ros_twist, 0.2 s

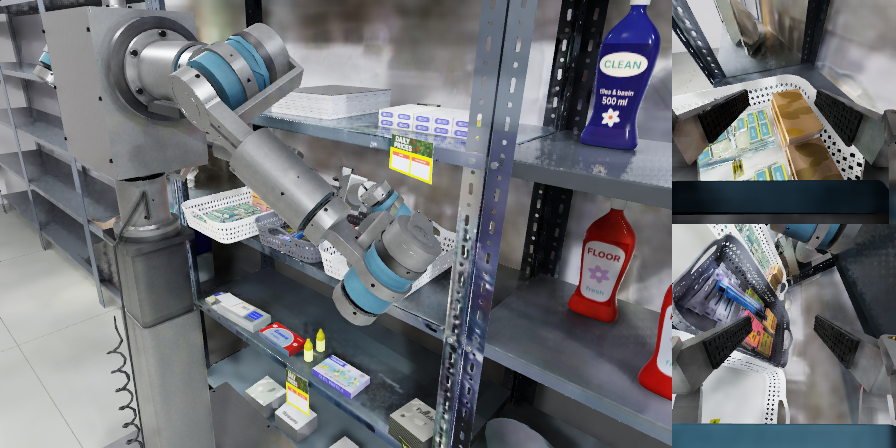R 434 -129 181, 47 82 -32, 44 9 89, 79. L 502 292 105, 27 84 -47, 95 -31 -1, 85. Camera -352 -954 551, 65 67 -37, 72 -69 1

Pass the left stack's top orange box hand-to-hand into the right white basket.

right_twist: {linear: {x: 0.000, y: 0.000, z: 0.000}, angular: {x: 0.00, y: 0.00, z: 0.00}}
right_gripper: {position: 0.080}
left_twist: {linear: {x: 0.072, y: -0.028, z: -0.122}, angular: {x: -0.28, y: 0.11, z: -0.13}}
left_gripper: {position: 0.086}
